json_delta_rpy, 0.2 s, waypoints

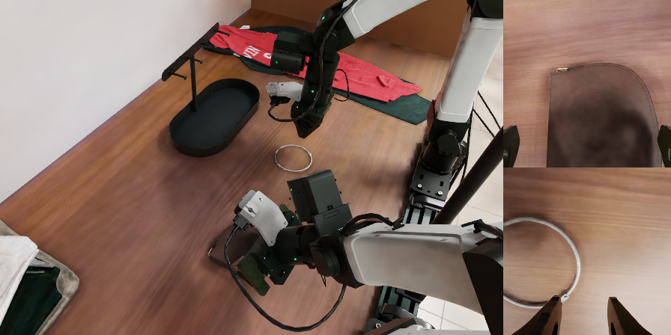R 284 -188 52, 8 2 -100, 4 -100 -2, 28. L 252 141 47, 72 -1 -69, -6 -100 -5, 96. Camera 98 427 600, 32 -60 -73, -88 -47 0

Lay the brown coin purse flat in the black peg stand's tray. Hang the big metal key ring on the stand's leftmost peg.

{"right": {"position": {"x": 8.2, "y": 3.2, "z": 3.5}, "rotation": {"roll": -0.7, "pitch": -0.5, "yaw": 0.9}}, "left": {"position": {"x": 8.8, "y": -10.3, "z": 10.7}, "rotation": {"roll": -2.1, "pitch": -1.3, "yaw": 0.1}}}
